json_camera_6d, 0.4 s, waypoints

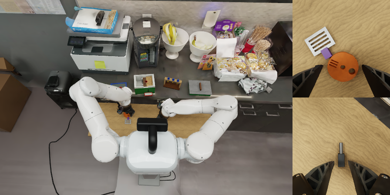R 119 154 1239, -11 35 93, 79 -54 30, 24. L -149 120 1261, -2 54 84, -84 -47 28, 73. Camera 1101, -1 -49 -87
{"right": {"position": [0.119, 0.154, 1.239], "rotation": [-0.603, -0.769, 0.213, 0.790, -0.537, 0.296], "gripper": 0.024}, "left": {"position": [-0.149, 0.120, 1.261], "rotation": [-0.543, 0.701, -0.463, -0.840, -0.468, 0.276], "gripper": 0.073}}

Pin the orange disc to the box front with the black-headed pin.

{"right": {"position": [0.120, 0.159, 1.249], "rotation": [-0.604, -0.765, 0.223, 0.790, -0.537, 0.295], "gripper": 0.000}, "left": {"position": [-0.150, 0.125, 1.270], "rotation": [-0.552, 0.695, -0.461, -0.833, -0.478, 0.277], "gripper": 0.034}}
